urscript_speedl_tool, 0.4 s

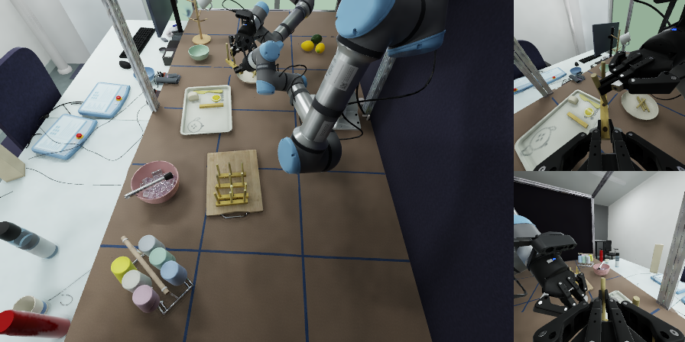R -120 706 1176, -45 26 -85, -88 0 47, 8. L -90 770 1138, -45 66 61, 81 0 59, 18. Camera 1015, -1 82 57, 100 1 0

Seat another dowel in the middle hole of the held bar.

speedl(in_tool([-0.010, 0.000, 0.005, 0.00, 0.00, 0.00]), a=5) # right
rq_move(254) # right
speedl(in_tool([0.000, 0.000, 0.000, 0.00, 0.00, 0.00]), a=5) # left
rq_move(254) # left
